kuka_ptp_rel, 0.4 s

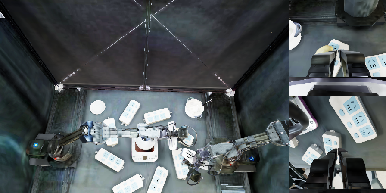R joints 14 -33 49 1 47 -53, -70 -209 153, -11 42 -90, -40 -85 -34, 0. L joints 7 43 -28 0 26 4, 76 -223 107, 8 -75 -66, -100 -4 -7, 0. Camera -225 13 1247, 44 -1 -90, 3 -100 2

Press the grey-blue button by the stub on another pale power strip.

R: PTP_REL {A1 -7.26, A2 10.25, A3 -2.73, A4 0.06, A5 2.75, A6 -1.29}
L: PTP_REL {A1 -1.42, A2 -15.70, A3 17.13, A4 -0.58, A5 4.43, A6 0.53}
